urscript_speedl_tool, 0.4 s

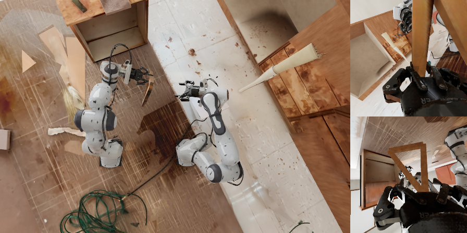R 177 1408 394, -85 49 20, -30 -14 -94, 88. L 1 1505 498, 97 12 -19, -22 48 -85, 42. Camera 1842, 11 98 15, 99 -12 0

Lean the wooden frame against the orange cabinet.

speedl(in_tool([0.000, 0.000, 0.000, 0.00, 0.00, 0.00]), a=5) # right
rq_move(1) # right
speedl(in_tool([0.018, -0.087, 0.120, -0.03, 0.18, 0.06]), a=5) # left
rq_move(252) # left
